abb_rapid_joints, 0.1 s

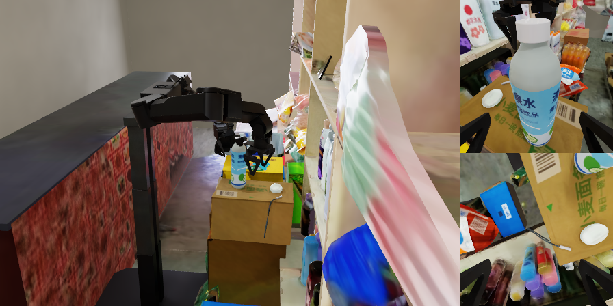R joints -108 40 115 -99 27 70 -41, 429 -233 346, -8 4 -100, 39 92 0, 99. L joints 52 -38 -89 129 51 25 -17, 319 -35 332, 42 -87 -26, -90 -43 -2, 99. Camera 488 -1763 964, -10 93 -34, 99 11 0
T_ROB_R: MoveAbsJ [-107.7,40.1,115.3,-99.1,26.6,70.4,-41.4], vmax, fine, tool0;
T_ROB_R: g_MoveTo 99.0;
T_ROB_L: MoveAbsJ [51.9,-38.2,-88.9,128.8,51.0,25.0,-16.8], vmax, fine, tool0;
T_ROB_L: g_MoveTo 99.4;

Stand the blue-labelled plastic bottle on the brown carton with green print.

T_ROB_R: g_MoveTo 99.6;
T_ROB_L: MoveAbsJ [51.6,-43.3,-88.4,133.2,51.6,24.4,-16.1], vmax, fine, tool0;
T_ROB_L: g_MoveTo 100.0;
